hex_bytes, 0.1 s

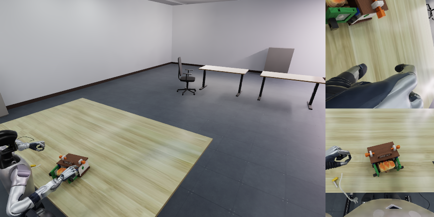R -605 894 935, 16 62 76, 54 -70 46, 41, tips -2 69 136, 0 124 134, -12 81 87, -26 81 86, -39 85 77. L -957 872 1147, 71 60 -38, 71 -57 42, 0, tips 6 88 128, 3 103 129, 12 82 88, 27 82 88, 40 85 79. Camera 1109, 0 41 91, 100 0 0

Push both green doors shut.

8008008008008008008478008008008008008008008008008008008008008008007E57E786189378A876FFF800800800800800800800800800800800800800800800
